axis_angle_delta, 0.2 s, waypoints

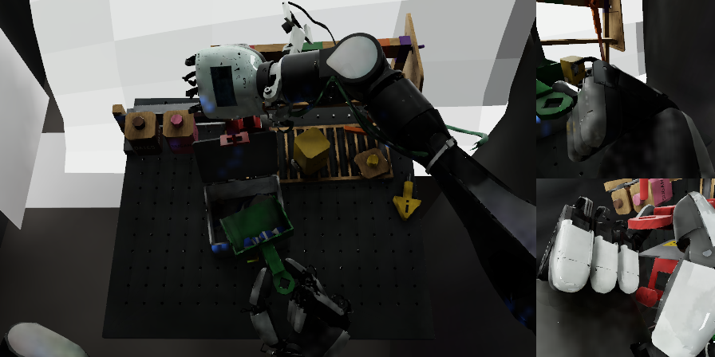R 598 22 206, 1 2 -100, -1 -100 -2, 17, tips 52 100 73, 53 57 77, 28 80 14, 41 79 -2, 54 79 -14. L 349 -18 114, 92 35 -19, 36 -93 1, 18, tips 39 -95 72, 39 -51 74, 23 -73 15, 37 -72 0, 53 -72 -12. Camera 147 -12 851, 43 0 -90, -4 -100 -2

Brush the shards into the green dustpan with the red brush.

right position: 0.8 -0.1 0.0; rotation: 0.36 -0.40 -0.84 0.6; gripper: 0.0; thumb: 0.0 0.0 0.0; middle: 0.0 0.0 0.0
left position: 0.1 0.8 -0.3; rotation: -0.18 0.85 -0.49 3.1; gripper: 0.0; thumb: 0.0 0.0 0.0; index: 0.0 0.0 0.0
